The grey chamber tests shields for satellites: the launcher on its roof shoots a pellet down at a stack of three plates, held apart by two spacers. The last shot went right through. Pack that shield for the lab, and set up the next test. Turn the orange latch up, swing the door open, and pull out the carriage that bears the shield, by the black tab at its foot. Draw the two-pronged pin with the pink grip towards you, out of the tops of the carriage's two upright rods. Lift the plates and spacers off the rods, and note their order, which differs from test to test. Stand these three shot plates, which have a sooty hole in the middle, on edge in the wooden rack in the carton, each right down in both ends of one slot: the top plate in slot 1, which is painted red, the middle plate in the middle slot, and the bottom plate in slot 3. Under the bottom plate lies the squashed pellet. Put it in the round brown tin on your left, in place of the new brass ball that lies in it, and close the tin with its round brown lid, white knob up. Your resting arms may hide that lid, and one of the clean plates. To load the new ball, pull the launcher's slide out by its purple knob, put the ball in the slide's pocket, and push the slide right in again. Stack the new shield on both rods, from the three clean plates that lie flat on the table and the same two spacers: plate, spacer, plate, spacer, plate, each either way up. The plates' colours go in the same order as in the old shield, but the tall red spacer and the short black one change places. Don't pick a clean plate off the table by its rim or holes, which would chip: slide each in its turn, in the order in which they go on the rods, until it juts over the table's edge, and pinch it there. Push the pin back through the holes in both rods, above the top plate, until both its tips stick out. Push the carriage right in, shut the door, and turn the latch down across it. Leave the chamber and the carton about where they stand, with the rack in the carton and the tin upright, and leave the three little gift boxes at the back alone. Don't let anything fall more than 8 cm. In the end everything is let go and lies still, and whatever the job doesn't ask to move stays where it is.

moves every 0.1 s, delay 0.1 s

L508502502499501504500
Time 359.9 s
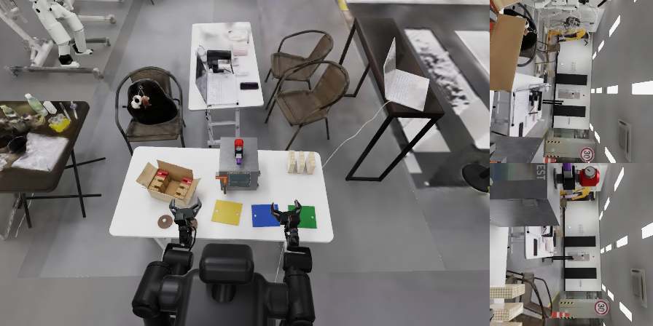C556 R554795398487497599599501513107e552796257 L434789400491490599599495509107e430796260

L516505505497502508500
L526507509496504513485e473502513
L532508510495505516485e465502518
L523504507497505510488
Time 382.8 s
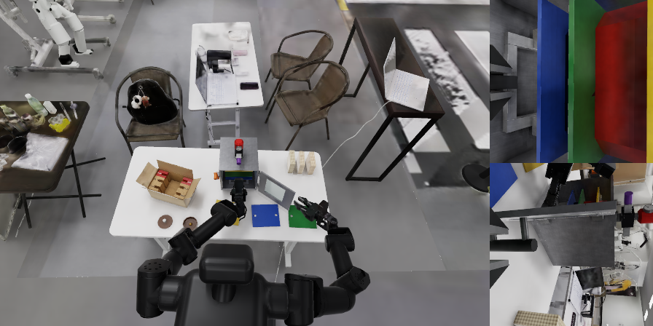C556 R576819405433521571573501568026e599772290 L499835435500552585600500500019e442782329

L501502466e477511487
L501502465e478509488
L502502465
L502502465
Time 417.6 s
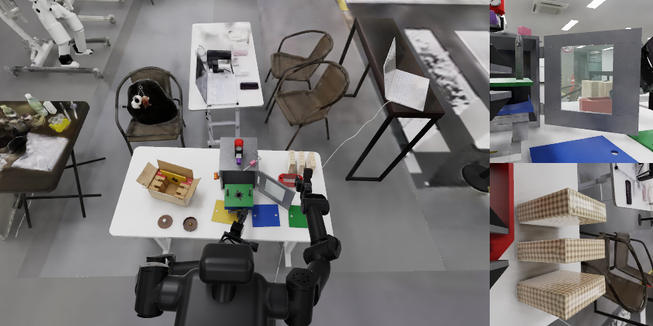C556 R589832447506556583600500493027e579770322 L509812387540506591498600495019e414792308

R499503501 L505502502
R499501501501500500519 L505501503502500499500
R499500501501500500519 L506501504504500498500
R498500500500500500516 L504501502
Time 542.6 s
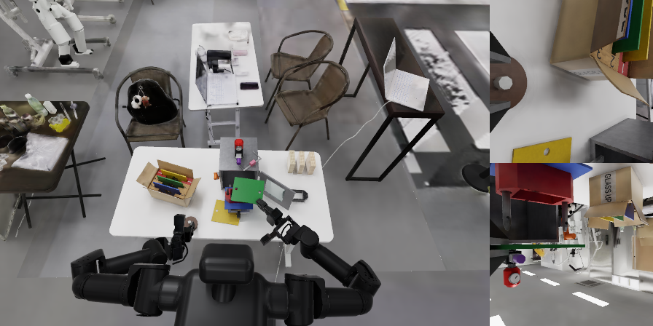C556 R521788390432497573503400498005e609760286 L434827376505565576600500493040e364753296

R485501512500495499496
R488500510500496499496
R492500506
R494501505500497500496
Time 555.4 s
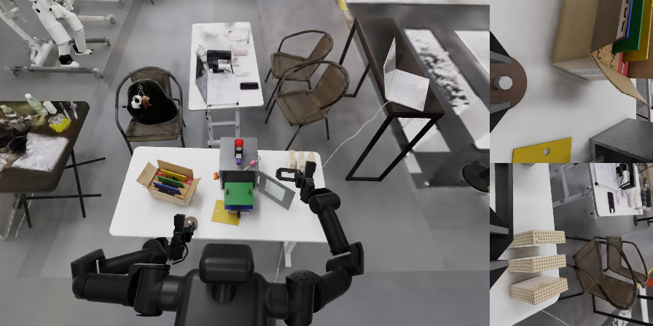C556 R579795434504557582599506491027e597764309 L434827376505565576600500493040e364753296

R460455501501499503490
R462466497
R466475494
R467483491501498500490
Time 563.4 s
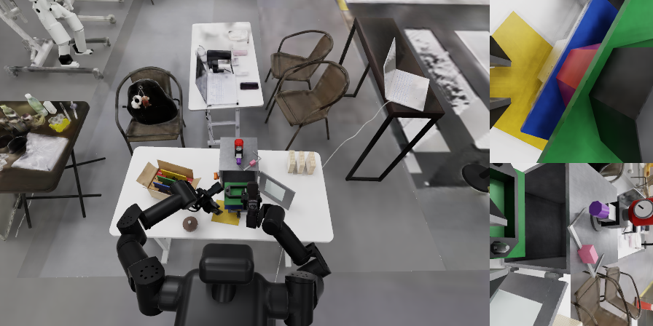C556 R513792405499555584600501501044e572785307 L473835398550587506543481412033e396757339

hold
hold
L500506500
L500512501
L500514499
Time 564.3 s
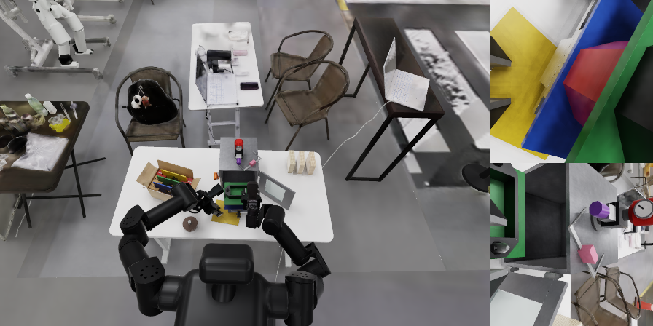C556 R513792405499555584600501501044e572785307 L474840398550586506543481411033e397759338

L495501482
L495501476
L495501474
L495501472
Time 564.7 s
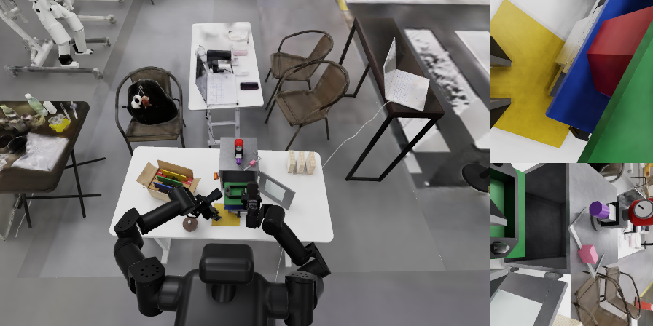C556 R513792405499555584600501501044e572785307 L472841390550587506543481412033e392759334

L494501473
L494501473
L495501472
L495501472e487504482
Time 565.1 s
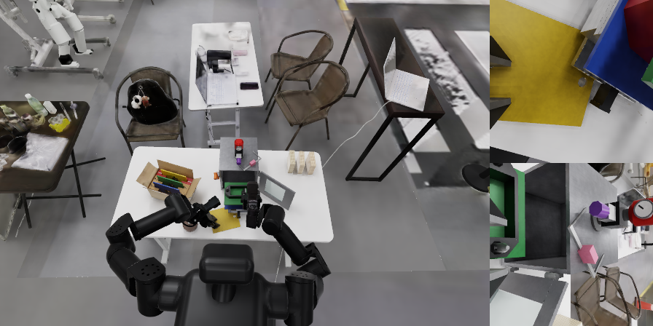C556 R513792405499555584600501501044e572785307 L470841380550587506543481412033e385760329

L494501472e488504482
L494501473
L495501473
L497501483
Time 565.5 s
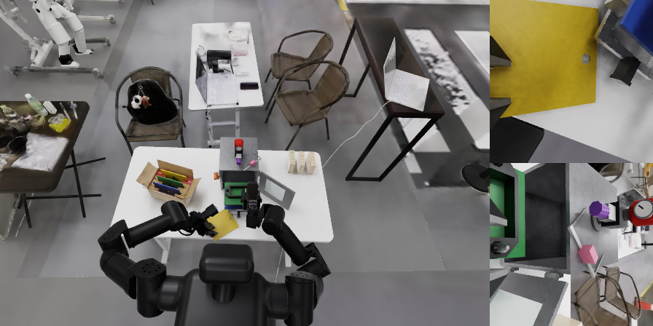C556 R513792405499555584600501501044e572785307 L468841369550587506543481412033e380760322

L497500485
L496500483
L496501482
L498501490
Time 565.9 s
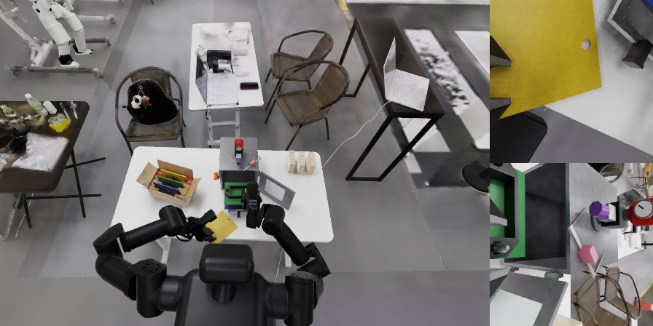C556 R513792405499555584600501501044e572785307 L466841362550587506543481411033e377759319

L498501492
L498500491
L498501490
L498501491
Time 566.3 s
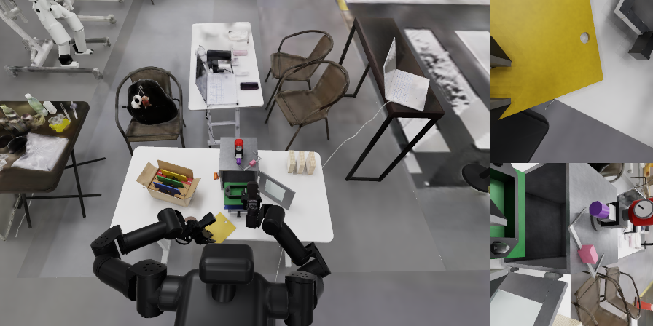C556 R513792405499555584600501501044e572785307 L466841359550586506543481411033e376758317

L497501491
L497501491
L498501492
L499501494
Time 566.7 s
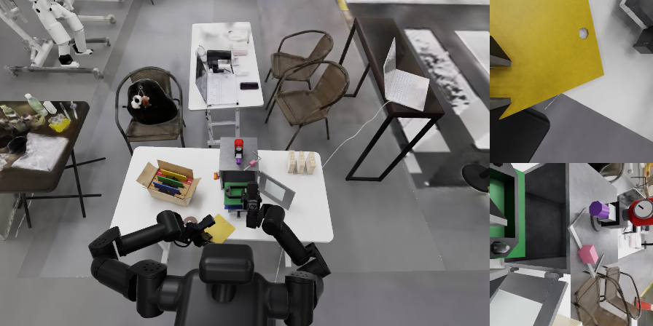C556 R513792405499555584600501501044e572785307 L465841357550586506543481411033e374758316

L499501497
L499501498
hold
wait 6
L500491501
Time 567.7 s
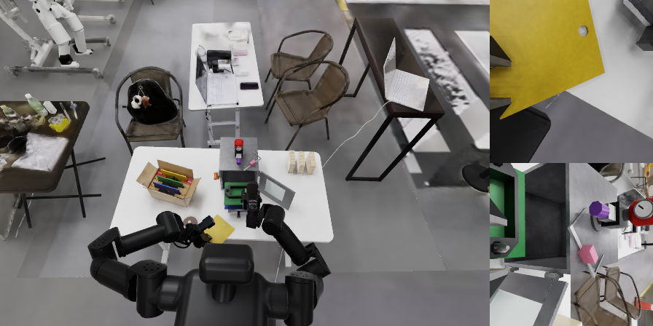C556 R513792405499555584600501501044e572785307 L465841355550587506543481412033e374758315

L500482502
L501481506507501501500
L502485505513503501500
L504489499516504501500
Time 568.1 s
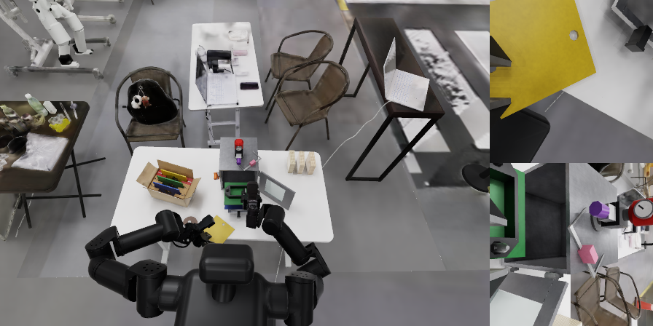C556 R513792405499555584600501501044e572785307 L465835356549587510542487410033e372756314

L505492496517504501500
L508495492517505501500
L508497491517505501500
L509499489516505501500
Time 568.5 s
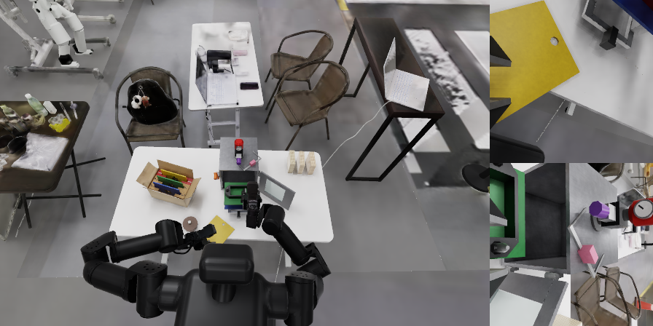C556 R513792405499555584600501501044e572785307 L467832356549582530537512408033e370754310

L509500489516505502500
L510500489516504502495
L511499489517504502495
L512500489517505502500
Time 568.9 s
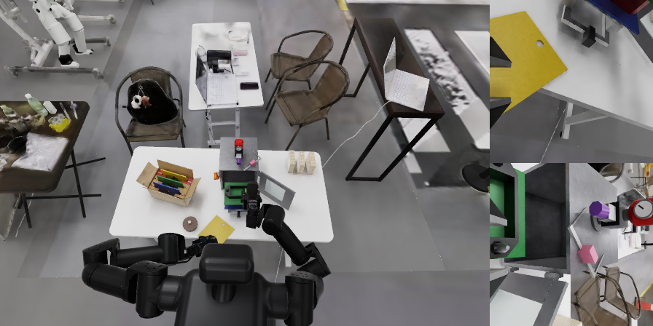C556 R513792405499555584600501501044e572785307 L470831353549573548531538413030e369757307

L512501488516505502500
L513502488516504502500
L513503488516504503500
L512505489516503503500
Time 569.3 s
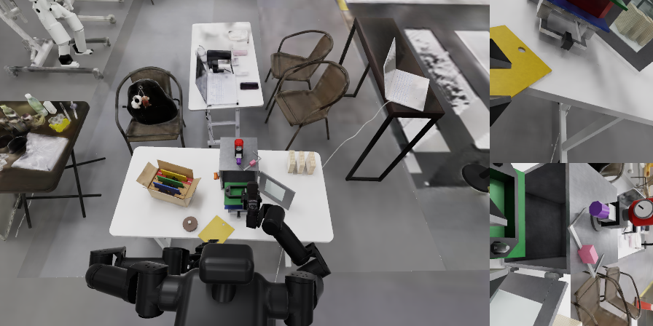C556 R513792405499555584600501501044e572785307 L474831350550559563524561424029e372762305

L512506489516503503500e513522492
L511508489516503505500e515523492
L509510488516502505500
L508511489517501505500
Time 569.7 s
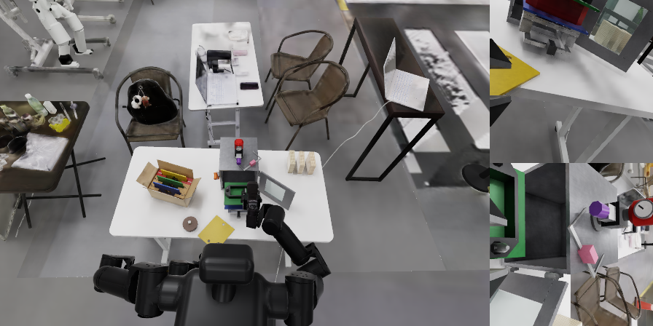C556 R513792405499555584600501501044e572785307 L478832347550543575518580442029e377770302

L505513490517500505500
L501514491516499506500
L498515492516498507500
L497514493515497507500
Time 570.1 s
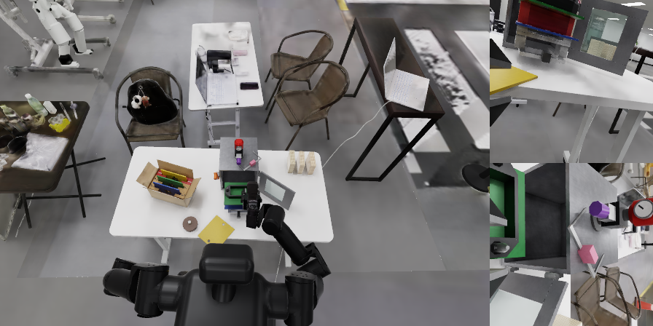C556 R513792405499555584600501501044e572785307 L478836344547525585512593466029e384779299

L496512494513497506500
L497508496510498504500
L497506499508497504500
L496505501509497504500
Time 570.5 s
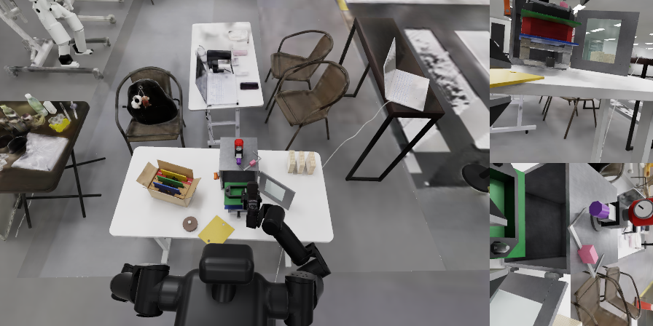C556 R513792405499555584600501501044e572785307 L476841342542513590506598483029e390784296

L496505501509497503500
L496504501507497503500
L497503501506497503500
L497503502507497503500
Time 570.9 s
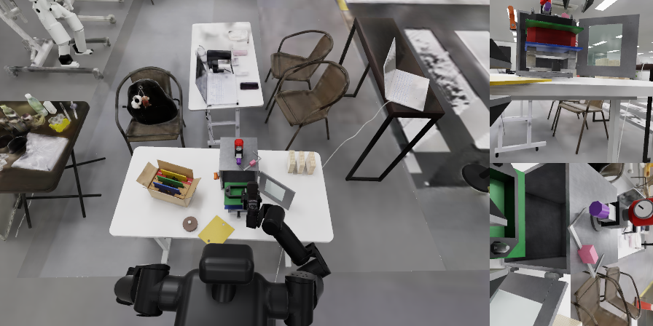C556 R513792405499555584600501501044e572785307 L474842342537504593502600495029e394787293

L499502502505498502500
hold
L501498501
L501498501
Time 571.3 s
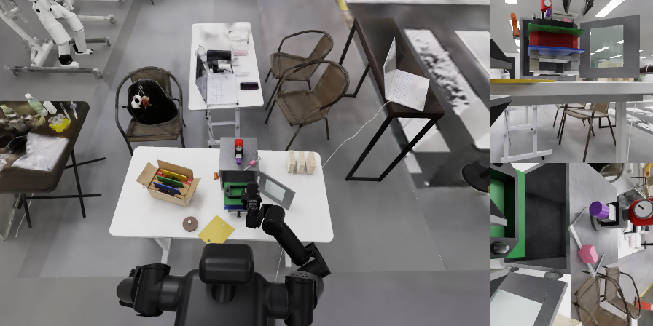C556 R513792405499555584600501501044e572785307 L474843342535500594500600500029e396789291

L501499501
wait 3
L498499506500498500500
L496499512500497500500
L495500515
L495500516
L494500517
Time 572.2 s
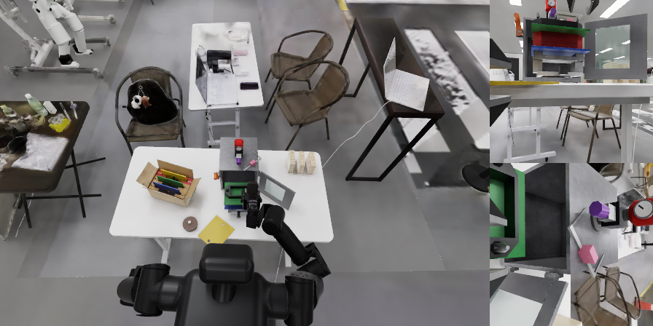C556 R513792405499555584600501501044e572785307 L473843347533500594500600500029e396789292

L494500516
L496500510500500500472
L497501504500500500472
L498501501500500501483
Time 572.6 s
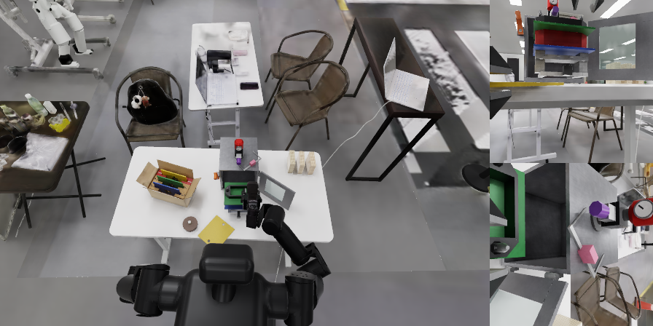C556 R513792405499555584600501501044e572785307 L472843351533500594500600500011e395788295

L498501501
hold
hold
L499492501
L499485500
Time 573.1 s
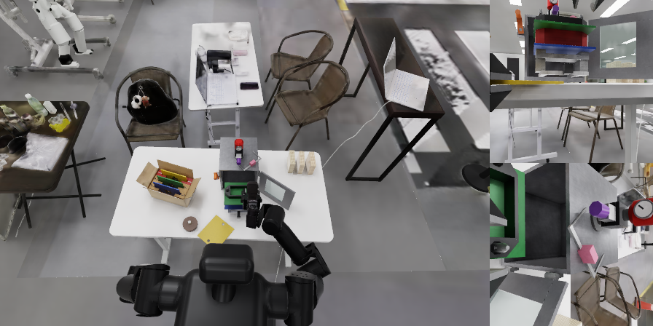C556 R513792405499555584600501501044e572785307 L471842351533500594500600500005e395788295

L500481500
L501481500
L501488500
L500496500
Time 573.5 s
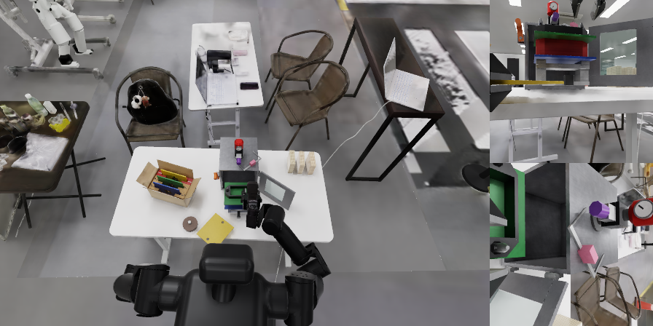C556 R513792405499555584600501501044e572785307 L471836351533500594499600500005e392786296

hold
hold
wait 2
R510499495503499500500 L496489502501502499496
R520497490507497501500 L492478504502504499496
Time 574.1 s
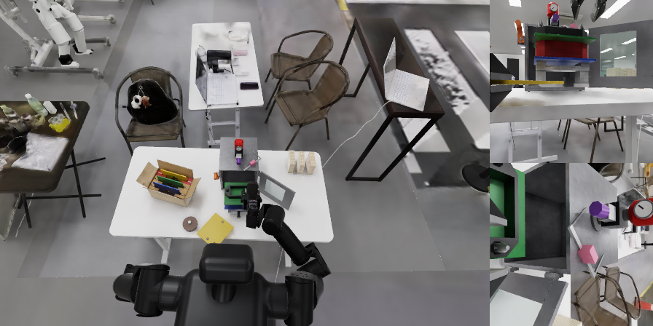C556 R513791404498554584600501502044e574785305 L471835351534500594500600501005e391785296

R529498486509497501500 L489470506503505500496
R532499484510497501500 L489467506503506500496
R531500484509497501500 L489467506503506499496
R529501485508498500500 L491466507503507499496
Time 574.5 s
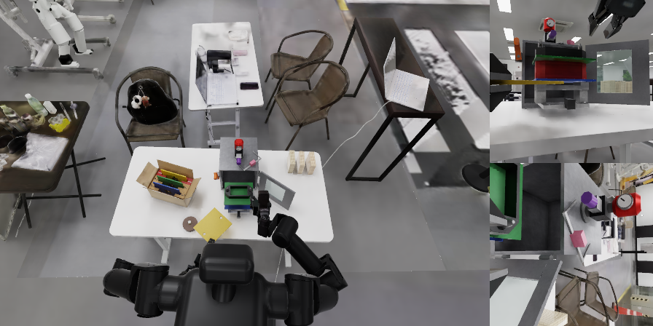C556 R524789399493541591600502507044e587782292 L467823354541496591501600504005e382776300

R527501487508498500500 L492466509503507500496
R526501487507497500500 L492465510504507500496
R517502491504499500500 L496479506502504500496
R515502493504499500500e510492481 L499480509502505500496
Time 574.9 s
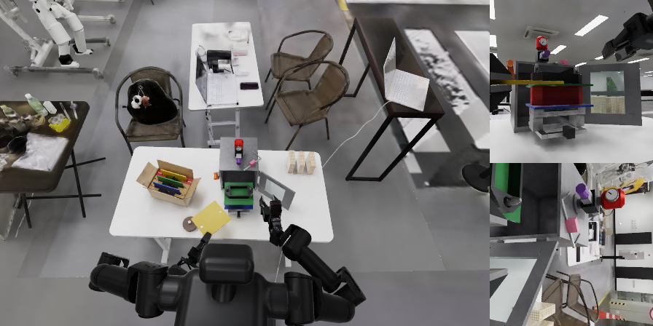C556 R534788394489530595599501511044e598775279 L464810357549492587502600508005e373765303

R517499492506498501500 L503472513502509500496
R523501490506498500500 L501465518503510500496
R514503493 L500478511503505500496
R513504494502500500500 L505482514502506500496e494488499
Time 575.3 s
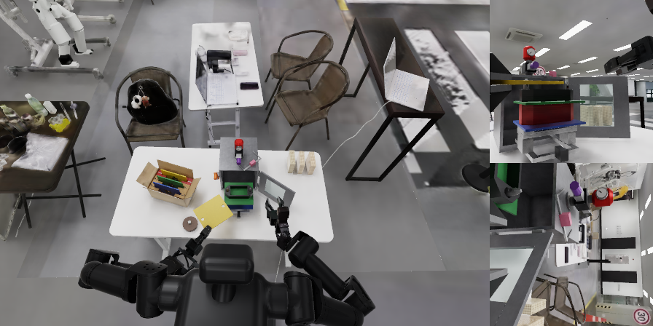C556 R540788391486522597599501514044e603770271 L465800361559490580503599510005e368756304

R514499494504499501500 L512480519500510500496
R518501493505498500500 L510472526503510501496
R514502494504499500500 L514478528502511501496
R511504496 L517483530501512501496
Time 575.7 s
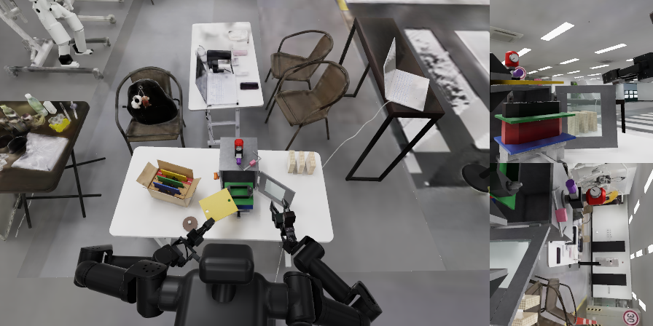C556 R545787389484515597599501516044e606766267 L470792368570491571504599509005e366750305

R507501497502499500500 L516485529501511502496
R506499498 L517488531500511502496
R506502498 L518492533499512501496
R506500498502500500500 L517492533499511501496
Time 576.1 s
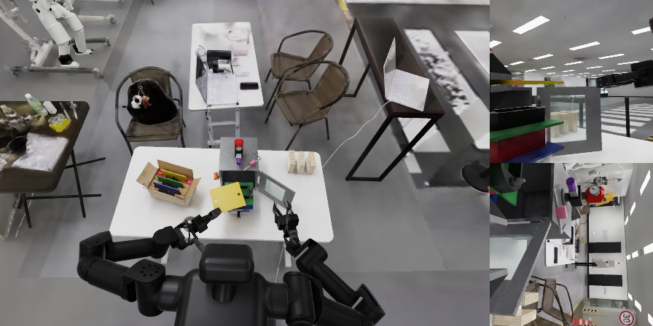C556 R548787387483513598599501517044e607764265 L478788379582494557503600506005e368748312

R505500498 L513496530499510502496
R504501499 L510499526499508501496
R503500500 L507501522499506501496e512506516
R502500499 L507501517499506501496
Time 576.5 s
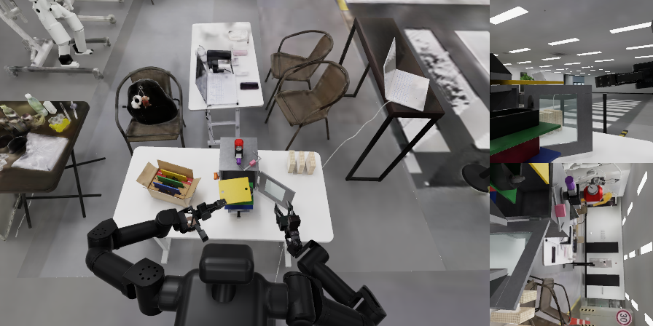C556 R550787387483512598599501517044e608763264 L483788389589497545502600503005e373748321

R502500499501499500500 L505500514500504501496
L503500510
R502501500 L502500508499502500496
L503502506499503500496
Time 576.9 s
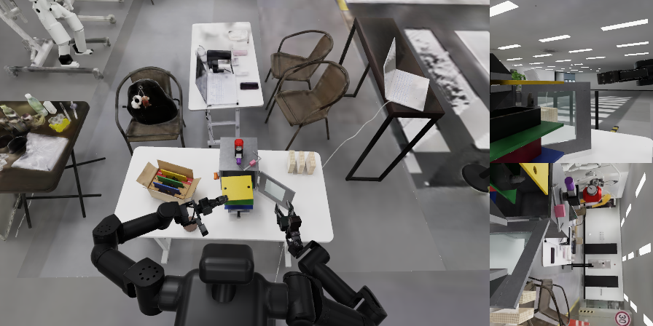C556 R550787386482511598598501518044e608763263 L485789393592499540500600502005e376749325

L502502508499503500496
R501499500 L503503507499503500496
L502503508499502500496
R501500500 L502502506499502500496
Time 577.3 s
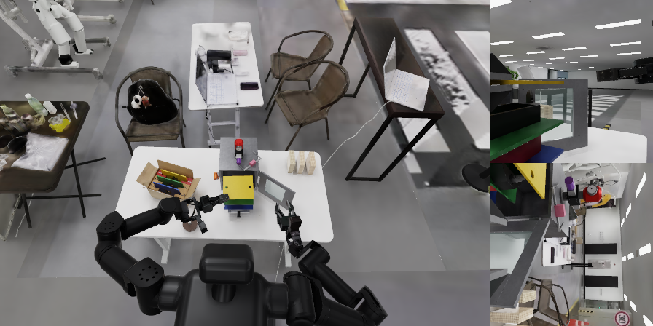C556 R550787386482511598598500518044e608762263 L486790396593500536500600501005e379750328

L501500504
L501499502
hold
hold
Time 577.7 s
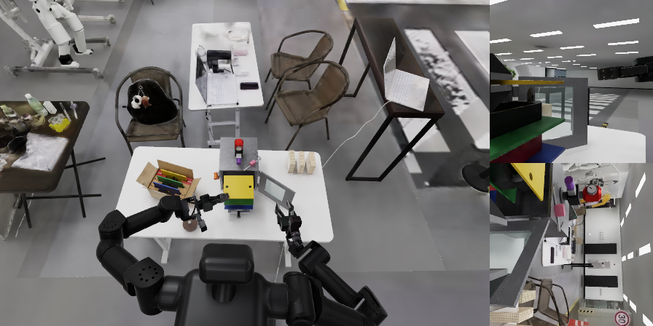C556 R550787386482511598598501518044e608762263 L486791397594500534500600500005e380750329

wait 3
L500504500
L500508499
L500512499
L500513499
L500509499
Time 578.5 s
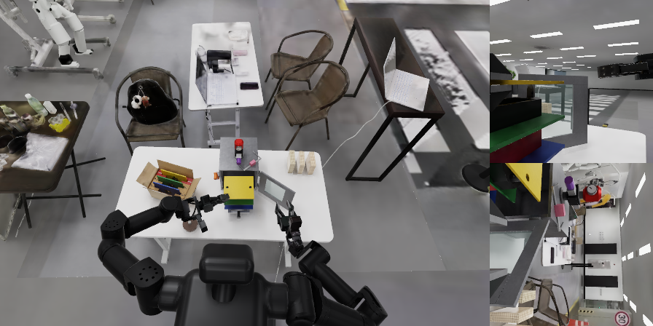C556 R550787386482511598598501518044e608762263 L486793397594500534500600500005e381751330

L500508499
L500508500
L500510499
L500511499
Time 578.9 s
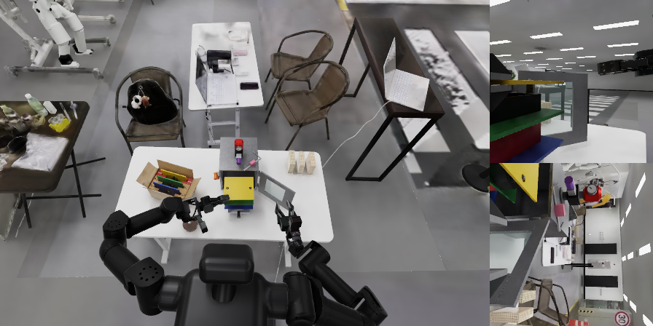C556 R550787386482511598598501518044e608762263 L487796397594499534501600500005e382752330

L500511499
L500508500
L500505499
L500502499
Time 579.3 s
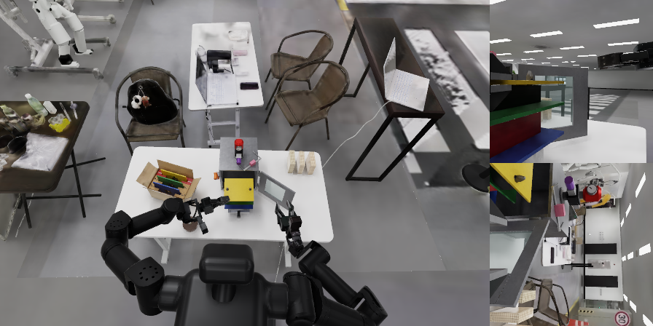C556 R550787386482511598598501518044e608762264 L487799397594500534500600500005e383753331

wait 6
R493497510499497499500 L499501500501500500514
R487493520497494498500 L499501500501500500512
R483487528497492498500 L500501500500500500509
R481486531497491498500
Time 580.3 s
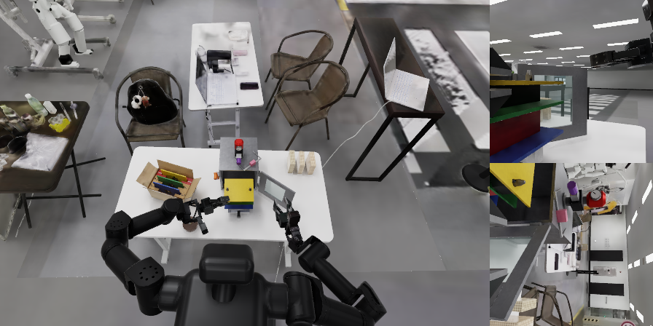C556 R547787391476515596597500524044e608763268 L486799397594500534500600501015e383753331

R481486532498492498500
R489489520500496499500
R488490520499495499500
R483493525496492498500
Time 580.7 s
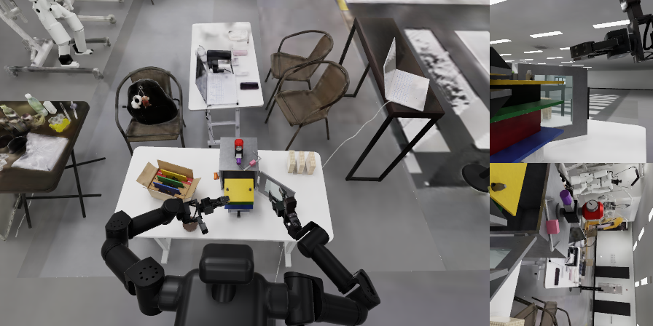C556 R541783402467520592594499534044e606766279 L486799397594500534500600501015e383753331

R482486532497492498500
R488489521499495499500
R487491521499494499500 L496500495
R482496526496492498500 L493500490
